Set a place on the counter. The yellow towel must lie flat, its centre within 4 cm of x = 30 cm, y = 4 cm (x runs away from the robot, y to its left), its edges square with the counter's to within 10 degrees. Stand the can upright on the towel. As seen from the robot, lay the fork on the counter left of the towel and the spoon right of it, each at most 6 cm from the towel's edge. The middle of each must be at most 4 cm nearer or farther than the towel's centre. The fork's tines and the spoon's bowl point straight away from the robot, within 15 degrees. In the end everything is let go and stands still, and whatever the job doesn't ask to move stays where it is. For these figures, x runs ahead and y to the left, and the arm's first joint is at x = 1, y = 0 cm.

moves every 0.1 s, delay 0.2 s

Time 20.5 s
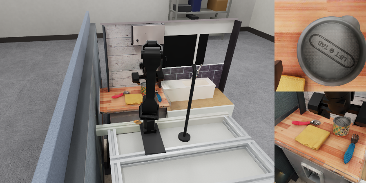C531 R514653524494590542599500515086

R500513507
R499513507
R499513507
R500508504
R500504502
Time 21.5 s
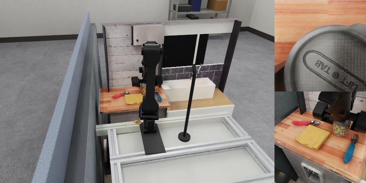C531 R513661528493591542599500515060

R500500500500500500487
R500500500500500500487
R500487500
R500474499
R495471493
R490476487
R493488490
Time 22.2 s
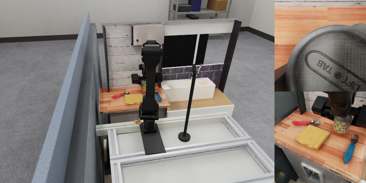C531 R512652527493590542599500515059

R498496497
hold
hold
hold
hold
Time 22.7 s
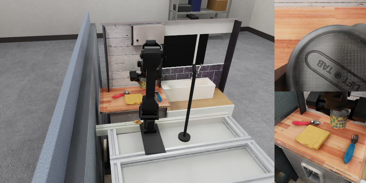C531 R510650525494591542599500515059

R494501494
R479505480
R465509463499500500490
R462513453
R470514456
R482511469
R493504487
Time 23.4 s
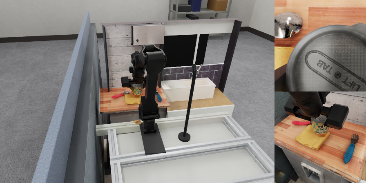C531 R497655508495591541599499515059

R499500498
hold
hold
hold
hold
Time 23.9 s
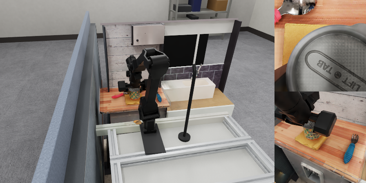C531 R496656504495591542599499515059

R499505500
R499511501
R500510500500500501528
R500504500500500500528
R500501499500500500521
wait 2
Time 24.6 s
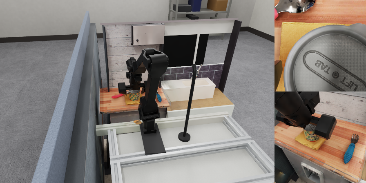C531 R495658505495591542599499515087

hold
R502479488
R504459477
R497456484497508503500
R490463497495515505500
R486465504495519506471
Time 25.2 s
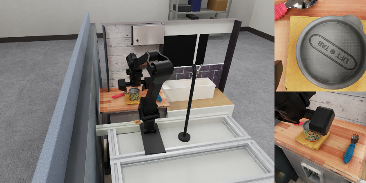C531 R495644499495591540600501509086

R487467503494519506471
R492481501496511504486
R498494500499504501507
hold
hold
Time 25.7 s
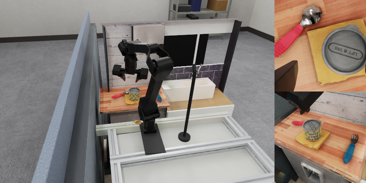C531 R491634500498593536599506489056

hold
hold
R499502500499501501500
R495504503498504502500
R489508505497509504500
R484511507496513506500
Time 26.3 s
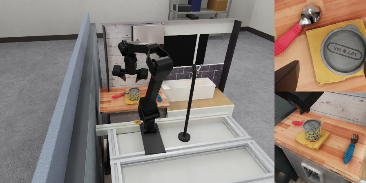C531 R491635500499594535599506486056

R481515508495516507500
R479518509495517507500
R477520509494519507500
R476521508494520507500
R477522506494519506500
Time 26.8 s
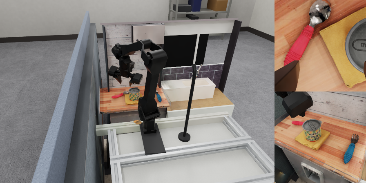C531 R481645504498597526588513455056

R479522504495518505500
R483519503496516504500
R487515501497512503500
R492509501498507502500
R496503501
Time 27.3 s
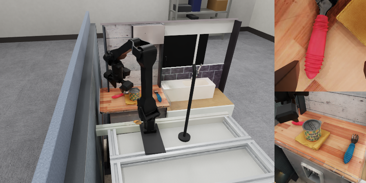C531 R473654504499598520573514433056

hold
hold
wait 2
R496504499
R493509497
R491512496500499500500
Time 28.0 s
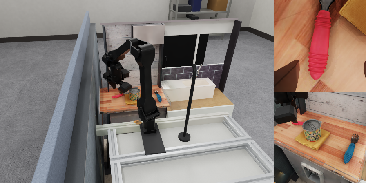C531 R471656504499598519571514431056

R492512496
R492512496
R495508498
R498509501
R500512503
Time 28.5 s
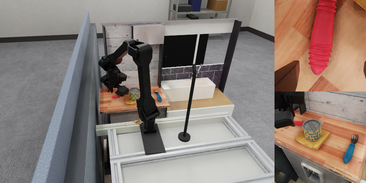C531 R467661502499598519572514432056

R501514504
R500510503
R501506501
R500502500500499500460
R500501500500499500460
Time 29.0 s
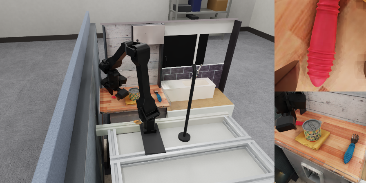C531 R468666504499598519571514431056

R500500500500499500460
R500501500500500500480
R500500500500500500486
R501501500500500500486
R500501500500500500486
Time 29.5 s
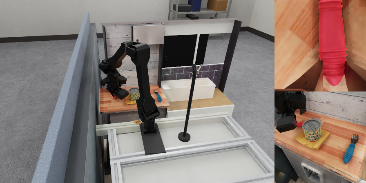C531 R468666504498598519572515432015

R500487499
R500474499
R516462497501492500490
R532458493501483499490
R541457491500479499490
R539456491500479499490
